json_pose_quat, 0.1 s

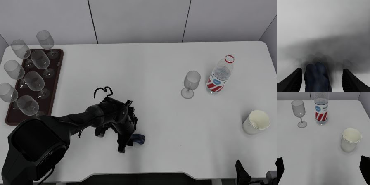R 119 -308 233, 86 1 -51, 1 -100 -1, 100. L 266 33 20, -5 -20 -98, 98 -21 -1, 53. Camera -4 1 866, 47 0 -88, 0 -100 0
{"right": {"position": [0.119, -0.308, 0.233], "rotation": [0.006, -0.868, -0.003, -0.497], "gripper": 0.100}, "left": {"position": [0.266, 0.033, 0.020], "rotation": [0.062, 0.773, 0.626, -0.082], "gripper": 0.053}}

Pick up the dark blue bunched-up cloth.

{"left": {"position": [0.262, 0.036, 0.017], "rotation": [0.056, 0.776, 0.622, -0.083], "gripper": 0.052}}
